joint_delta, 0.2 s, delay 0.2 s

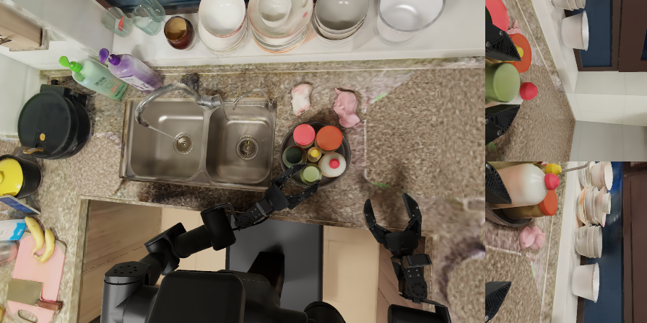R joints 77 -32 -34 -126 -44 -19 16, 288 -405 172, 94 24 -26, 25 -97 0, 93. L joints -4 19 -57 -131 12 34 12, 334 -189 194, 62 -76 -17, -77 -63 0, 56. Camera 319 -170 1019, 5 24 -97, 7 -97 -23

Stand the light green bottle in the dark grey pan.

L534552508437506507509506
